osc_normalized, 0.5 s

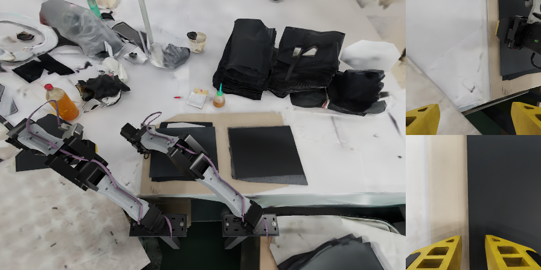R 357 247 24, 38 1 -93, 4 -100 1, 20. L 246 444 200, 29 -47 -83, 0 -87 49, 59. Camera -151 19 1009, 51 -1 -86, 0 -100 1

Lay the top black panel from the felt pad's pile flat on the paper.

[-0.050, -0.157, 0.492, -0.021, 0.007, 0.009, 0.27, 0.000, 0.000, 0.000, 0.000, 0.000, 0.000, -0.27]
